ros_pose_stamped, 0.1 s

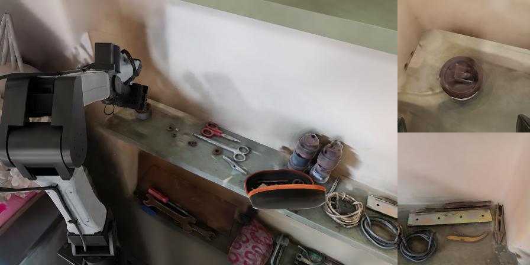R 276 -353 761, 84 1 -54, 0 -100 -2, 98. L 376 494 572, 65 21 -73, 29 -96 -2, 71. Camera -118 8 1149, 60 32 -74, 48 -88 1
right_pose: {position: {x: 0.2758, y: -0.3525, z: 0.7613}, orientation: {x: -0.877, y: 0.003, z: -0.481, w: 0.010}}
right_gripper: {position: 0.0981}
left_pose: {position: {x: 0.3761, y: 0.4941, z: 0.5723}, orientation: {x: -0.922, y: -0.131, z: -0.359, w: 0.062}}
left_gripper: {position: 0.0710}

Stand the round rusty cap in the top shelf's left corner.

finished: true
